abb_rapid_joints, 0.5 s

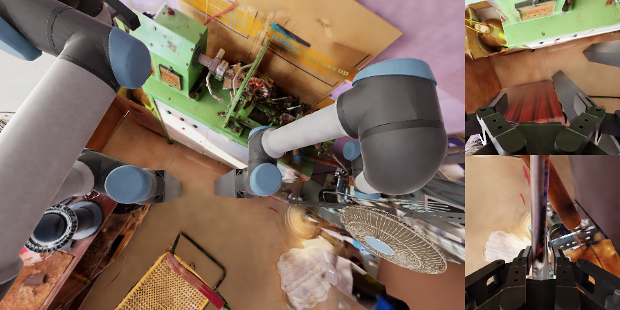R joints -276 -75 125 -153 -102 -140, 30 -754 74, -23 -20 -95, 68 -73 -1, 25. L joints -203 -117 116 -90 -90 17, 332 234 318, 2 -2 -100, -65 -76 0, 85. Camera -33 26 828, 20 -21 -96, -4 -98 20
T_ROB_R: MoveAbsJ [-275.9,-75.0,124.6,-152.9,-102.1,-140.2], vmax, fine, tool0;
T_ROB_R: g_MoveTo 25.3;
T_ROB_L: MoveAbsJ [-203.0,-117.2,115.6,-89.9,-90.3,17.5], vmax, fine, tool0;
T_ROB_L: g_MoveTo 85.0;

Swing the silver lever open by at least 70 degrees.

T_ROB_R: MoveAbsJ [-275.8,-74.9,124.3,-152.9,-102.0,-140.3], vmax, fine, tool0;
T_ROB_R: g_MoveTo 26.2;
